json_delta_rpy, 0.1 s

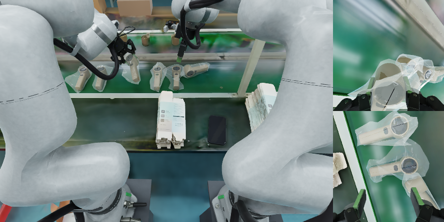R 660 -29 147, -11 23 -97, 97 -20 -15, 75. L 670 236 126, 26 -37 -89, 50 -74 45, 47. Camera -110 5 717, 59 4 -80, 3 -100 -3

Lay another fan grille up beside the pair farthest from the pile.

{"right": {"position": {"x": 5.3, "y": -6.8, "z": -4.7}, "rotation": {"roll": -1.5, "pitch": -1.0, "yaw": 3.7}, "grip": 0.87}, "left": {"position": {"x": 3.5, "y": 10.7, "z": -2.5}, "rotation": {"roll": 2.6, "pitch": 1.2, "yaw": -1.2}, "grip": 0.08}}
